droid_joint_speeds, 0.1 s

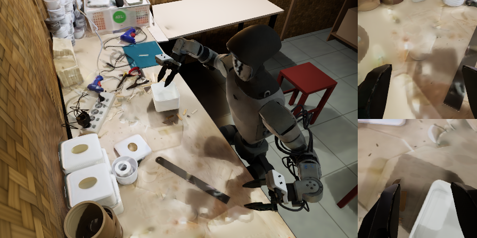R joints -2 -55 -49 -35 8 86 79, 215 -301 179, 63 25 -73, 29 -95 -7, 41. L joints 20 22 70 -38 -24 40 -81, 151 269 163, 82 -44 -37, -47 -88 0, 57. Camera 465 513 855, -25 -64 -73, -93 37 0

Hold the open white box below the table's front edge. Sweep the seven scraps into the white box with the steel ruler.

[0.53, -0.67, -0.01, 0.78, 0.31, 0.06, -0.26, 0.51, 0.07, 0.23, -0.73, 0.07, 0.44, -0.49, -0.13, 0.31]
